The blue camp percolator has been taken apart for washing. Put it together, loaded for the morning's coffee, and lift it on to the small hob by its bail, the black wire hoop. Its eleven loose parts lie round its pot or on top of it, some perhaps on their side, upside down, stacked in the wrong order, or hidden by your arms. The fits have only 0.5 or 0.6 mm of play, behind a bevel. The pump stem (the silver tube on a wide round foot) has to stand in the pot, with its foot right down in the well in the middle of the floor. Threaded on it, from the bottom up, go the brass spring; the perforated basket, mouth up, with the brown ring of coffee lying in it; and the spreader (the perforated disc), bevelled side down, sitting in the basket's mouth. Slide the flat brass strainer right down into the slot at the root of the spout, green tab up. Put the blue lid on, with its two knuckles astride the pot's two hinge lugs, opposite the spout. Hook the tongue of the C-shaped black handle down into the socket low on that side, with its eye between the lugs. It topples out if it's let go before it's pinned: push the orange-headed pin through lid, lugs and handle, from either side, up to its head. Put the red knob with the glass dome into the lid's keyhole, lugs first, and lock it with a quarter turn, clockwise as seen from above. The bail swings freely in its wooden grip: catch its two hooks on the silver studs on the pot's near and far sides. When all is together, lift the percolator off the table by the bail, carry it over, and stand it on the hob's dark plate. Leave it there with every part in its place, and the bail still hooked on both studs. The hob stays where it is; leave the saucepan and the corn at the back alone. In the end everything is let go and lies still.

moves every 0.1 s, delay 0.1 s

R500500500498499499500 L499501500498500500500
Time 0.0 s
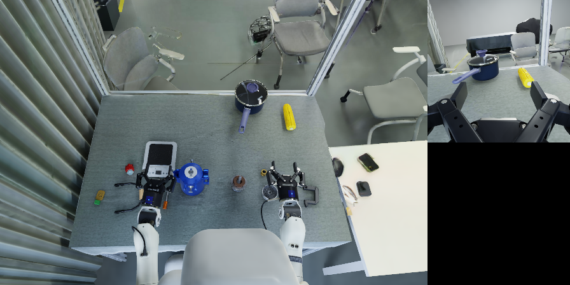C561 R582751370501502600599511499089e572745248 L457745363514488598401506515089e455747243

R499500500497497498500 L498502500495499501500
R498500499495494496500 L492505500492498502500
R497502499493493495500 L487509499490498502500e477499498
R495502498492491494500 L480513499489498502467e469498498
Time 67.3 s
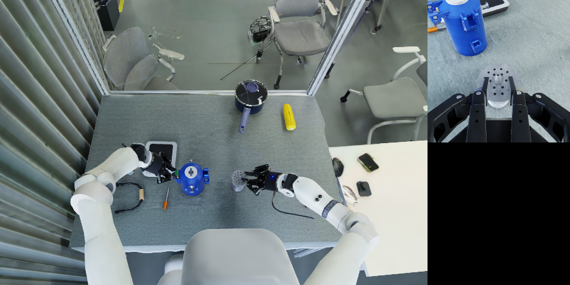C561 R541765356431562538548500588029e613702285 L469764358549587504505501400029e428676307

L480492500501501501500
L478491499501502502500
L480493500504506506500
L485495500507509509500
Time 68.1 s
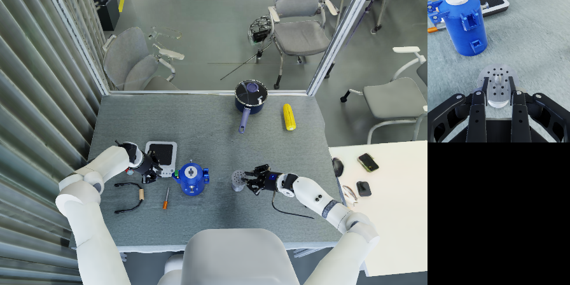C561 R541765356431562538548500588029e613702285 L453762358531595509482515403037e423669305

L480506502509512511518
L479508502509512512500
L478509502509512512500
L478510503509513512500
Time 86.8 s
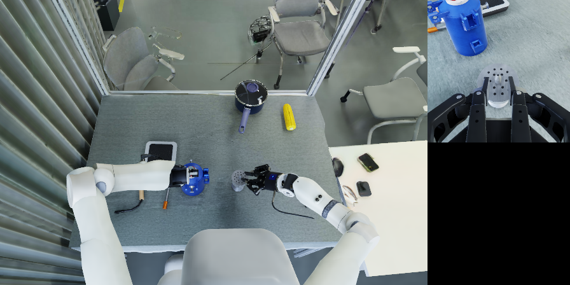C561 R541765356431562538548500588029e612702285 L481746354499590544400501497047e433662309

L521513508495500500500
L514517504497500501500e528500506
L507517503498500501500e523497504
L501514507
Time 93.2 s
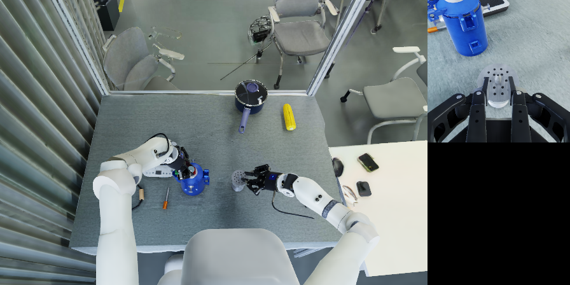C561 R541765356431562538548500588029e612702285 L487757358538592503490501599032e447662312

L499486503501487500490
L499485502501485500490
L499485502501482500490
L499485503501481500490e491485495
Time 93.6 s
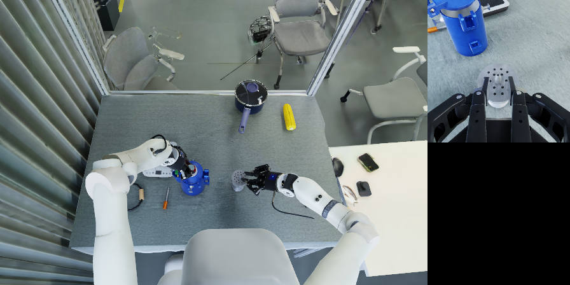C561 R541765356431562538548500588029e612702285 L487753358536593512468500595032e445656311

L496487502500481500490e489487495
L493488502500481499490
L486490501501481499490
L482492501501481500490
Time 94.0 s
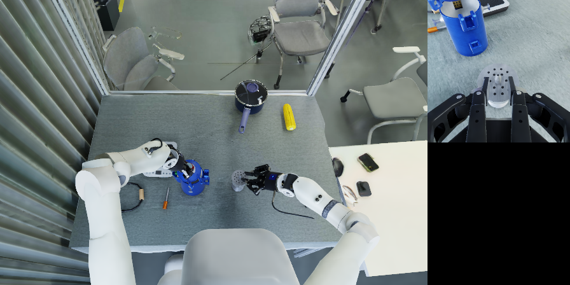C561 R541765356431562538548500588029e612702285 L484750358531593521443500582032e441652309

L477494501501481500490
L474496502501481500490
L471497502501480500490
L471497501501480500490
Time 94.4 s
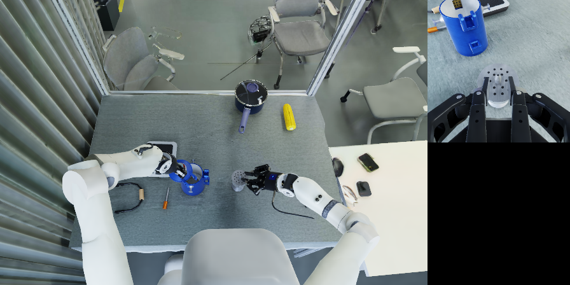C561 R541765356431562538548500588029e612702285 L474750358523593529422500563032e435649306

L471497501501480500490
L472497501501482499490
L483497501501489499490
L485498501501489500490
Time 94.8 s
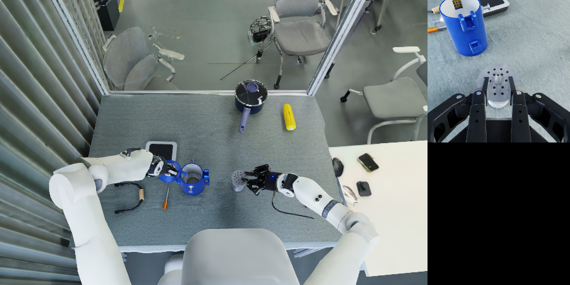C561 R541765356431562538548500588029e612702285 L464750358516593534409500542032e430648304

L486497502501488500490
L486497502500489500490
L492497502501493500490
L493497502501493500490
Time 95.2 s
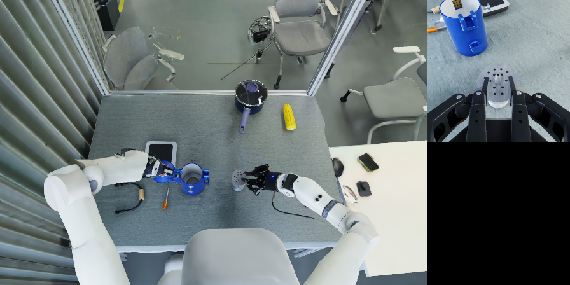C561 R541765356431562538548500588029e612702285 L458750358510593536404499529032e427649303

L493497502501492499490
L493497502501491499490
L493498501501492500490
L496499501500495500490
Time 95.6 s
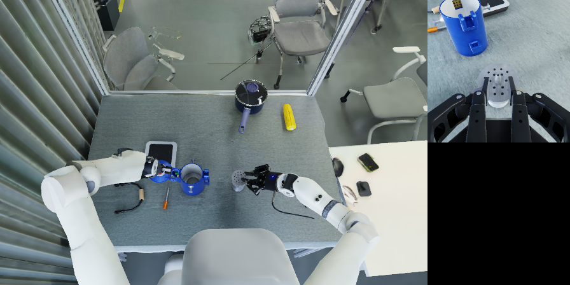C561 R541765356431562538548500588029e612702285 L455749358506593537402499517032e426649303

L496499501500492500490
L495498502501488500490
L497498502501490499490
L499499501501493499490
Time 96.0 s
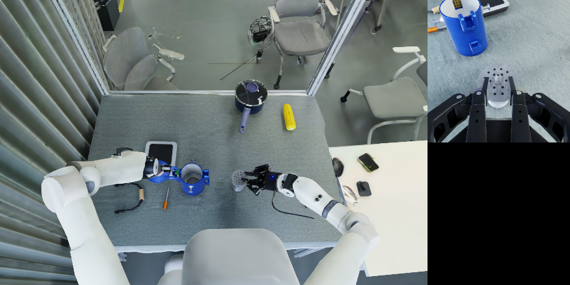C561 R541765356431562538548500588029e612702285 L454750358501593538400500505032e426649303

L499499502501496500490
L500498501
L501498501
L501498502
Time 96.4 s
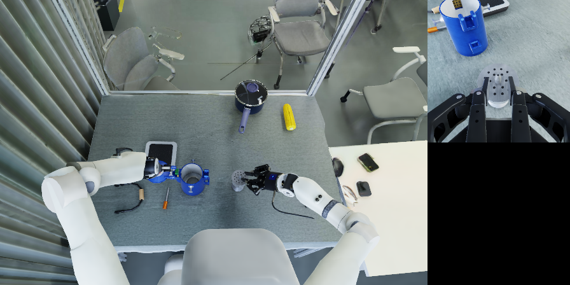C561 R541765356431562538548500588029e612702285 L453750358500593538400500501032e426650303

L501498502
L501498502
L500498502
L500498501
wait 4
R497503502
R494506504
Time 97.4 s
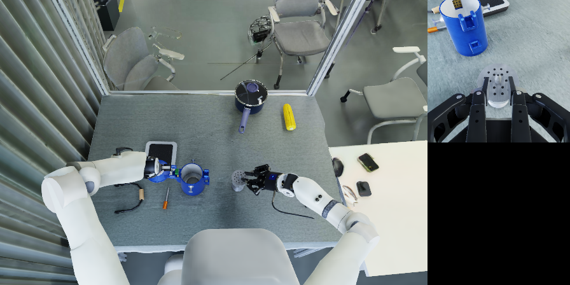C561 R541766357431562538548500588029e612703286 L454749358500592538400500501032e426650303

R490509505
R488510505499500500500
R490508503
R494506502
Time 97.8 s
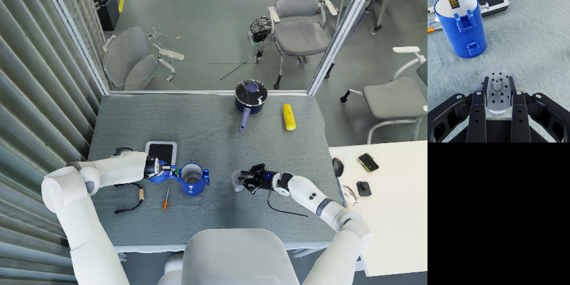C561 R537769358431562538548500588029e609705288 L454749358500592538400500501032e426650303

R498504501500501500471
R499502500500500500471
R499501499500500500483
R499501499500500500490
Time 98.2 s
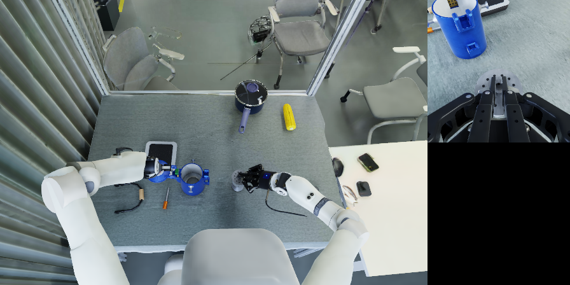C561 R536770359431562538549500587011e607705288 L454749358500592538400500501032e426650303

R499501499500500500490
R500501499500500500490
R500494499
R500488499
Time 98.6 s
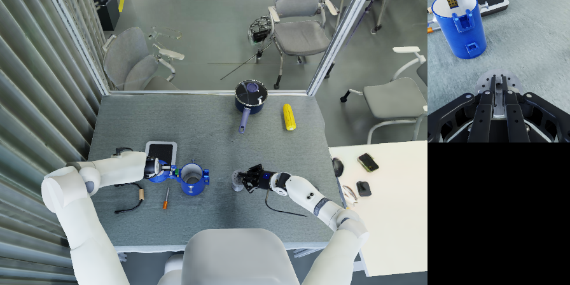C561 R536770358431562538548500587011e608705288 L454749358500592538400500501032e426650303

R499477502500499501490
R498467505
R492457505502498501490
R487452505502498500490
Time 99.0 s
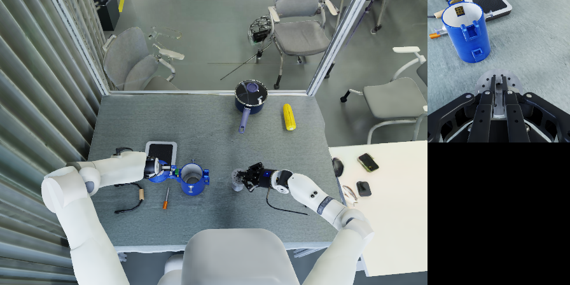C561 R534760357431563535547501588011e610701289 L454749358500592538400500501032e426650303

R478449506502497501490
R472449506502497501490
R465452506501497501490
R459454505501496501490e483494518
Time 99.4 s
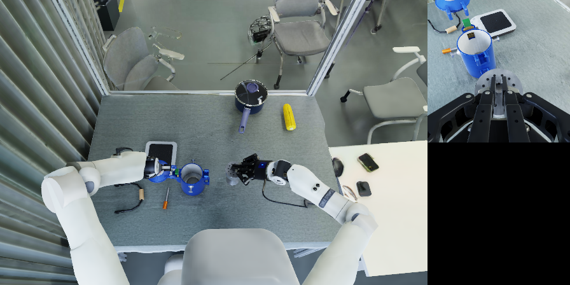C561 R524743359430563533543501590011e608696293 L454749358500592538400500501032e426650303

R455459505502496501490e477497519
R452462504502496502490
R456471503501496502490
R461477504501497501490
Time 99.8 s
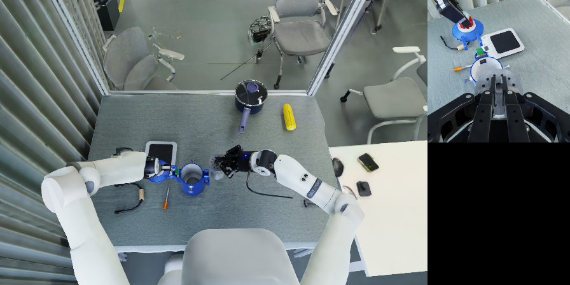C561 R507730359428562529538501592011e599694300 L454749358500592538400500501032e426650303

R465483504
R463489503501497501490
R464496502501496501490
R468498502501496501490
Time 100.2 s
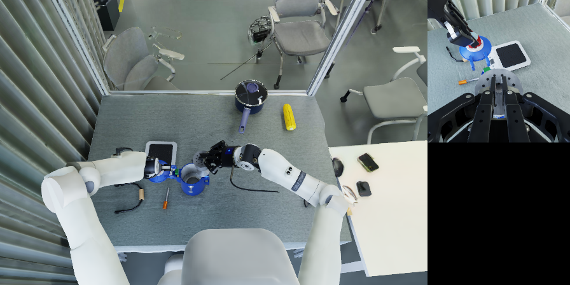C561 R493728360427563527535501594011e589693306 L454749358500592538400500501032e426650303

R481497502
R488502502e488506502
R490508502500499500490
R489510500
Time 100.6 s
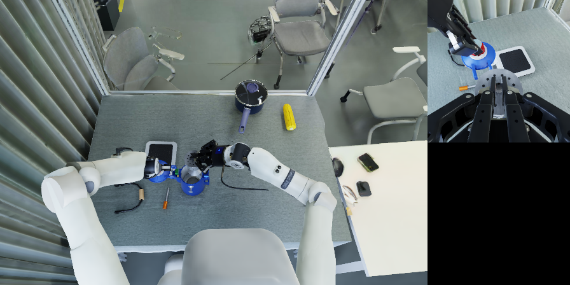C561 R487730361426562525533501594011e583695308 L454749358500592538400500501032e426650303

R492507501500498501490
R493505500
R496504501
R497504500
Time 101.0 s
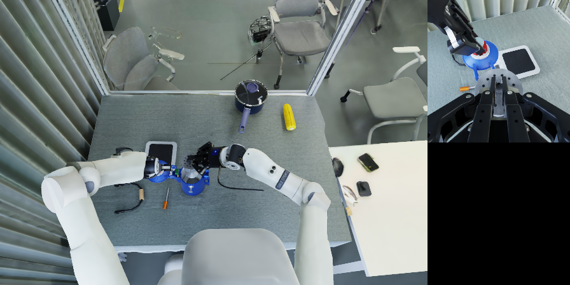C561 R485733361426562524531501595011e580697308 L454749358500592538400500501032e426650303

R498505501
R498505500
R499504500501499500490
R499501501
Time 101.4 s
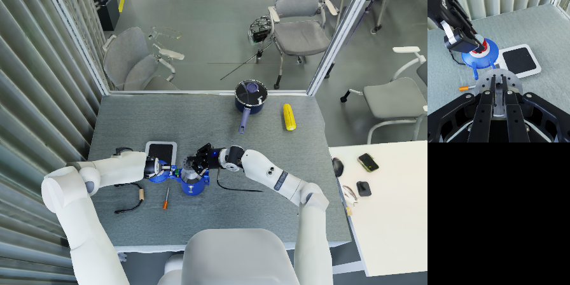C561 R485736360426563524531500595011e579698308 L454749358500592538400500501032e426650303

R498499501
R498497501
R499497501
R499497501
R499497501
R499497501
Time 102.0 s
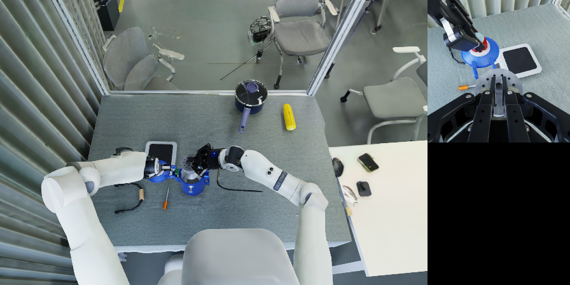C561 R484736361426563524530500595011e579698308 L454749358500592538400500501032e426650303

R500498501
R500498501
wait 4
R500505500
R500510500
R500520498
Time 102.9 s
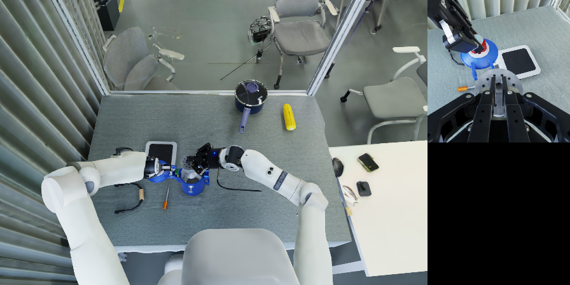C561 R484736361425562524531500595011e579699307 L454749358500592538400500501032e426650303

R500527497
R500533497
R499535498
R499537497
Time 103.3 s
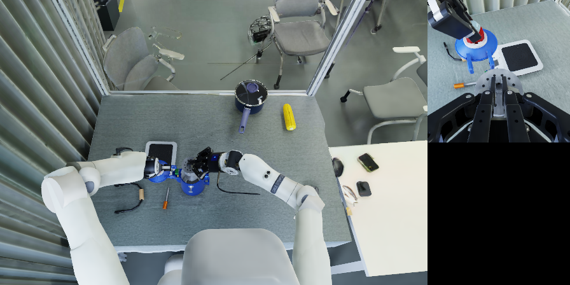C561 R484747362425562524531499595011e577703306 L454749358500592538400500501032e426650303

R499536497
R500523497
R500519497
R499520498
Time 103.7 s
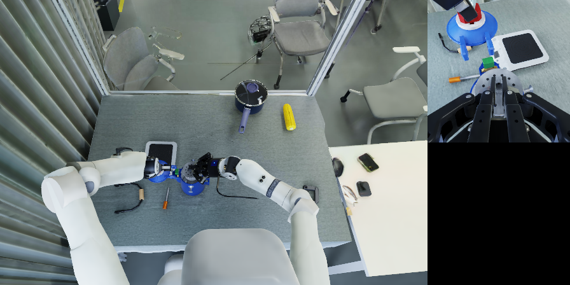C561 R484758362425562524531499595011e574707305 L454749358500592538400500501032e426650303

R499523496
R499514497
R499512497
R499512498
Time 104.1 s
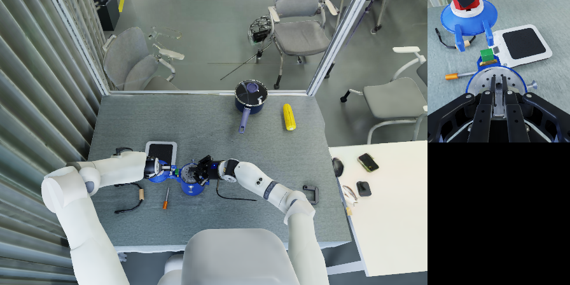C561 R484762362425562524531500595011e572709304 L454749358500592538400500501032e426650303

R499513497
R500509497
R500508497
R500509498
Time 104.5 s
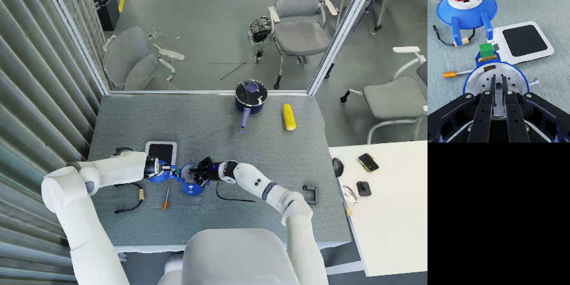C561 R485766362425562524531500595011e570710304 L454749358500592538400500501032e426650303

R499508498
R499508497
R499508497
R500507497
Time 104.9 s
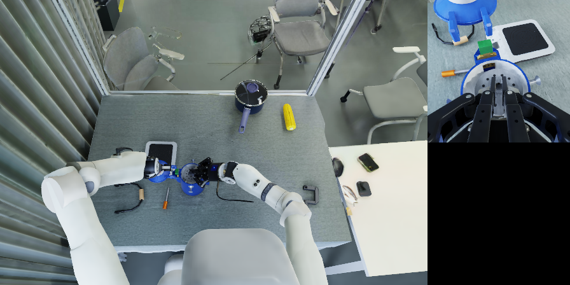C561 R484767361425561524530500595011e569710303 L454749358500592538400500501032e426650303

R500505498
R501505497
R501505497
R501505498
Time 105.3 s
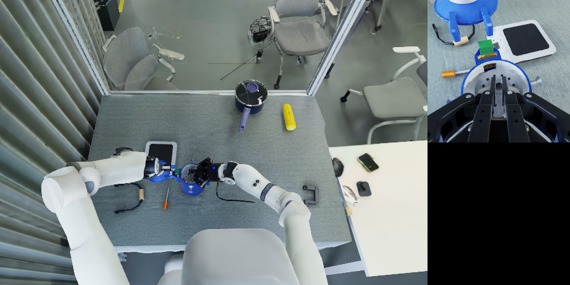C561 R484768361425562524530500595011e569710303 L454749358500592538400500501032e426650303

R501504498
R500502498
hold
hold
